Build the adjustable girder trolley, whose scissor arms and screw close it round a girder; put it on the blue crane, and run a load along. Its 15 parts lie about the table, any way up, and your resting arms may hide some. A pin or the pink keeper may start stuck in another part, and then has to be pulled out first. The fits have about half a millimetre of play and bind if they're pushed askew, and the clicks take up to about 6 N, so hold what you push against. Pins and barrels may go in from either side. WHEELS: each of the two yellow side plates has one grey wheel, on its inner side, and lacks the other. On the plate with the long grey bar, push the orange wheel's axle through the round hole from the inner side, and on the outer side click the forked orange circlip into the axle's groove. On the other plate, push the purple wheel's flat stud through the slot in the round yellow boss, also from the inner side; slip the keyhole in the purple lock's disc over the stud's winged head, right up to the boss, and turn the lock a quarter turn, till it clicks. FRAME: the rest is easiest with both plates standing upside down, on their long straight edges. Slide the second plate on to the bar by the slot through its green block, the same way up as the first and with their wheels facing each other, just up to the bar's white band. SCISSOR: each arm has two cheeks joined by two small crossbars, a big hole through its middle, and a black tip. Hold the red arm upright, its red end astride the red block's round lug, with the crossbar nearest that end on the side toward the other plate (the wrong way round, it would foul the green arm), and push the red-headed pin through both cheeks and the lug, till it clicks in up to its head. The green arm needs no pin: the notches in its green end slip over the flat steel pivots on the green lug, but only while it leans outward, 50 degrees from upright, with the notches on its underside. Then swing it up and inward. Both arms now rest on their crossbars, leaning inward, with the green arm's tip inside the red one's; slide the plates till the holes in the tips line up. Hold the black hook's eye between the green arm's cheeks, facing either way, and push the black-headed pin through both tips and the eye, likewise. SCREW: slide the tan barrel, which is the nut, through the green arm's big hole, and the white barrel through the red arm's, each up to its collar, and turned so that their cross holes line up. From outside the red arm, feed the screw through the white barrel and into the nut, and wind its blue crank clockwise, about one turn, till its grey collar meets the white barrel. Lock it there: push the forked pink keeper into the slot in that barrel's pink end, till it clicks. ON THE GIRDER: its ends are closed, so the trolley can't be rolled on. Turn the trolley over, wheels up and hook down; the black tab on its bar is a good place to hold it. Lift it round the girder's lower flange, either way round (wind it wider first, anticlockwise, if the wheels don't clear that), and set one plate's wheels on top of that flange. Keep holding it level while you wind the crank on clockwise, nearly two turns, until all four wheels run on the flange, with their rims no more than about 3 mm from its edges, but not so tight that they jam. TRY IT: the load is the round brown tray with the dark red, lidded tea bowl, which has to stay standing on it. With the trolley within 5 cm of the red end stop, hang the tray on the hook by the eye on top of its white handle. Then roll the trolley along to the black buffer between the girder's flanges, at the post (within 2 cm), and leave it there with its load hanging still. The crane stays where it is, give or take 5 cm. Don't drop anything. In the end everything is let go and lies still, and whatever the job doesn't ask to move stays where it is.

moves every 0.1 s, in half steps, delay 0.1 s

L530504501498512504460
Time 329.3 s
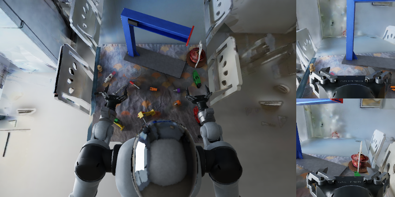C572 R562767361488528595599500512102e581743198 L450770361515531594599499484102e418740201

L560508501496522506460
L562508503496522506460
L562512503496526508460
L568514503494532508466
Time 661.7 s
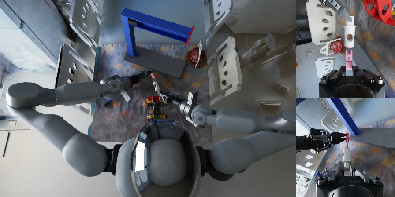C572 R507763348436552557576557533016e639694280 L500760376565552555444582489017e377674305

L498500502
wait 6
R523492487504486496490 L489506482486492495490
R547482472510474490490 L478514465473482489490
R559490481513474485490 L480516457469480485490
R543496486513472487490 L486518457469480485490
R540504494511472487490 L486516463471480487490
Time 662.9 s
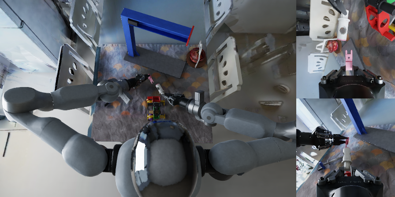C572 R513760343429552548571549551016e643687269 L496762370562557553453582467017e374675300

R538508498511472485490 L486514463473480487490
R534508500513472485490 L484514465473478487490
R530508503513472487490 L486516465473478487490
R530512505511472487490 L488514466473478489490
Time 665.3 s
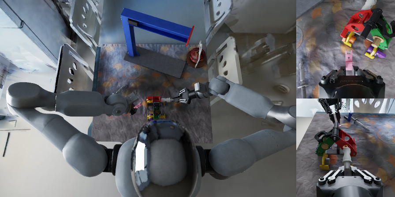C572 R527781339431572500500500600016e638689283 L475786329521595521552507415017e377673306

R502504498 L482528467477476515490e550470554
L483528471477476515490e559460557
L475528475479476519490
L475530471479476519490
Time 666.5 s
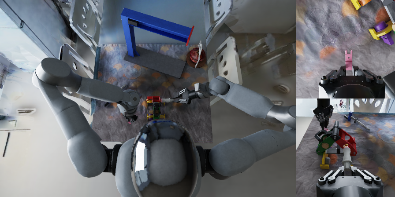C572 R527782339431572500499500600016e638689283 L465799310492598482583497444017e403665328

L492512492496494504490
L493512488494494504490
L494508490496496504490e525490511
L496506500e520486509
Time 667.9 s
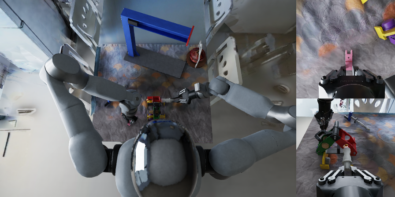C572 R527782339431572500499500600016e638689283 L464804308489597478585498447017e410664332

L498506502
L500504498
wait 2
L500502498498502500519
L500502498498502500519
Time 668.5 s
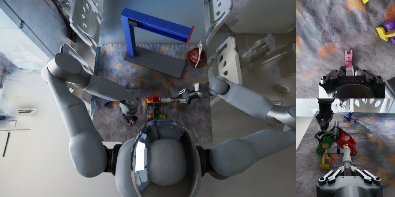C572 R527782339431572500499500600016e638689283 L464805308488597478585498447018e411664333

L498500500500500500515
L500500498500500500505
hold
hold
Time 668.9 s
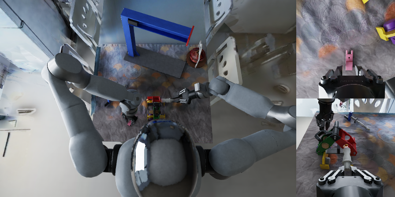C572 R527782339431572500499500600016e638689283 L464805308488597477585498447034e411663332

hold
L504462506
L507422516
L509444520
L504484508
hold
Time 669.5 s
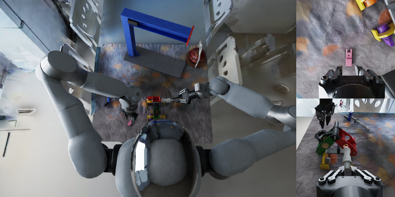C572 R527782339431572500499500600016e638689283 L465796311488597478585498447034e410657330

hold
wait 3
L514486509503510488473
R500498500 L527470521509520478473
L531466523511522473482
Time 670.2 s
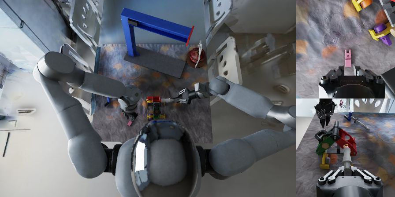C572 R527782339431572500499500600016e638689283 L466794312492598480582495443018e407656328

L529472517509522472500e467468469
L527478515509522472500e475466471
L519480519511522475500
L519482515509522476500
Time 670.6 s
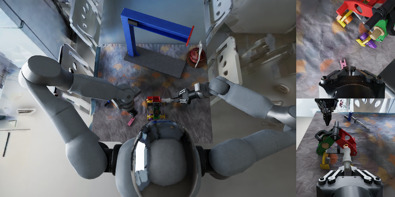C572 R527782339431572500499500600016e639689283 L472789316510599487568484428005e399651322

L521482513509522474500e471484469
L521484515509522474500e483476475
L515484515509522476500
L517486517509522474500
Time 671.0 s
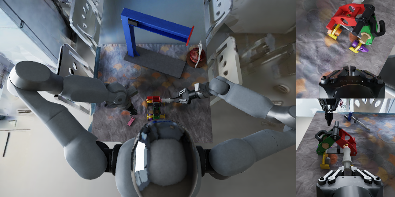C572 R527782339431572500499500600017e639689283 L477786319527596491550478416005e392649316

L519486519509522474500e489488482
L517488521509520476500e495486488
L513488523511522475500
L515490521511522473500
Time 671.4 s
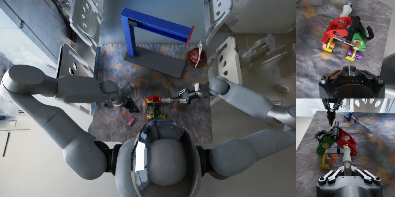C572 R527782339431572500499500600017e639689283 L482783322544589491530476408005e388649312

L515490521509520474500
L515492519509520476500
L513494521509522476500
L515494519509522474500
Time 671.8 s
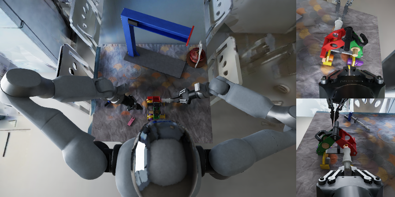C572 R527782339431572500499500600017e639689283 L486780326559580488509478403005e385653310

L515492525511522473500
L517492523511522475500
L519494527511522475500
L519494525509522476500e505540518
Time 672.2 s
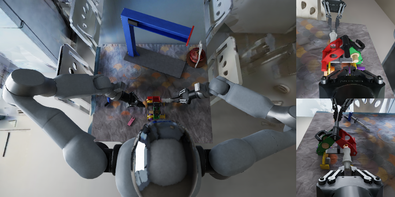C572 R527782339431572500499500600017e639689283 L491778329571568481488485402005e385658312

L515498525509518480500e505538516
L511498522507512486500
L509500516506510490500
L511500514506508490500
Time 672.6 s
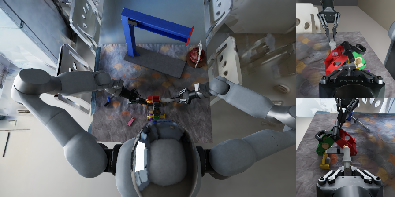C572 R527782339431572500499500600017e639689283 L494777332577558476475493403005e387665315

L509500512504508490500
L509500512504510490500
L511500516506508490500
L509500512504506494500
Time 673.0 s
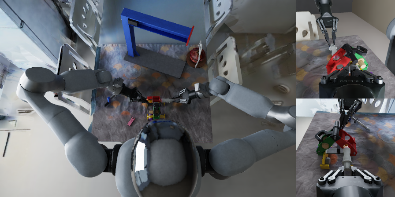C572 R527782339431572500499500600017e639689283 L497777334580553472468498405005e389668318

L502500506
L500500504e494508496
Le494508494
hold
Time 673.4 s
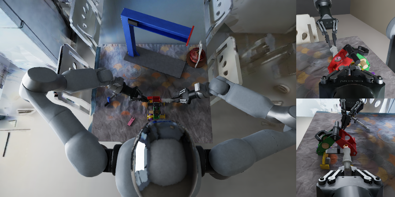C572 R527782339431572500499500600017e639689283 L497777335581552471466499406005e390670319

hold
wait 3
R496500498496502500490 L506498502
R490498498 L514496501496500500500
R490498500 L512496501
